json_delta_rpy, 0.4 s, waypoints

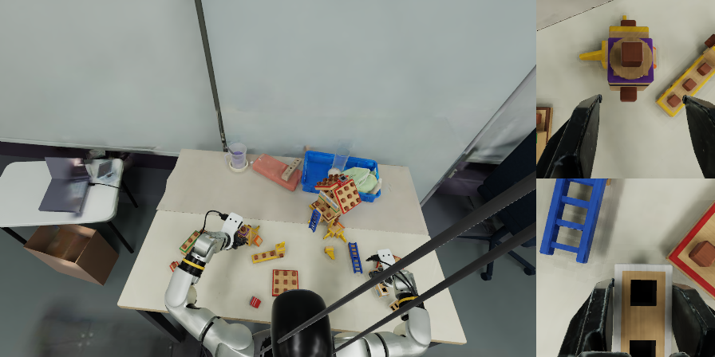R 292 -344 38, 44 12 -89, 23 -97 -2, 32. L 366 165 156, 56 -35 -75, -49 -87 4, 49. Camera -103 78 1016, 66 -1 -75, 2 -100 3

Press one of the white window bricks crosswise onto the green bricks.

{"right": {"position": {"x": -11.3, "y": 79.5, "z": 53.6}, "rotation": {"roll": 21.1, "pitch": -7.6, "yaw": 9.7}, "grip": 0.00}, "left": {"position": {"x": -58.5, "y": -45.1, "z": 6.0}, "rotation": {"roll": -27.2, "pitch": -1.8, "yaw": -4.0}, "grip": 0.61}}
